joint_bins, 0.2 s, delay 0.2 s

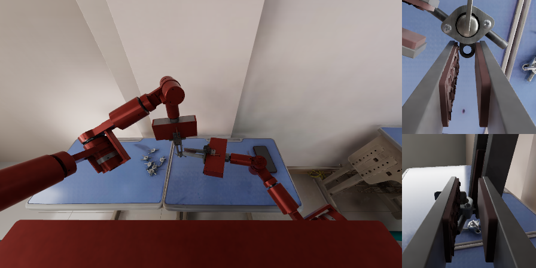R joints 122 -89 -119 -68 96 53 -79, 452 63 144, 21 97 -7, 98 -21 0, 12. L joints -150 -106 148 -65 -51 111 103, 472 96 124, -12 -2 -99, -16 99 0, 11. Torso joints 590. Base. Head 0 48. Camera 111 -2 637, 67 0 -74, 0 -100 0

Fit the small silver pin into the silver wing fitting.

127 130 128 126 128 129 129 45 128 128 128 128 128 128 128 0 128 128 128 128 128 128
